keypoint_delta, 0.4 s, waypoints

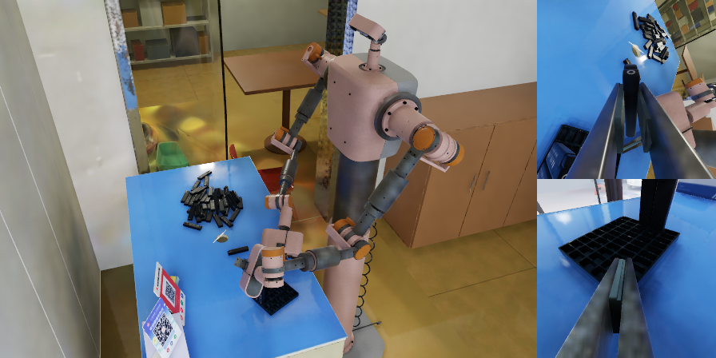R 27 1115 1050, -16 40 -90, -98 0 18, 0. L -71 1010 1000, -29 55 78, 35 -70 62, 9. Camera 1141, 0 56 83, 100 0 0

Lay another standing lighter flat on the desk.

R499503502501502501501502501 L426549620544516498566507511
